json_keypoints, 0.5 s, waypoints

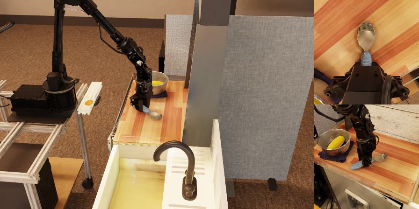R 261 16 18, 1 0 -100, -61 -79 0, 21. Camera 387 -852 575, -7 84 -53, 100 9 0
{"arm": {"points": [259.8, 16.4, 138.1, 273.1, 32.8, 18.2, 248.0, 0.2, 18.0]}}

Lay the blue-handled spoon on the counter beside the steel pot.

{"arm": {"points": [259.9, 16.3, 137.7, 278.8, 40.1, 17.8, 242.4, -7.2, 17.6]}}
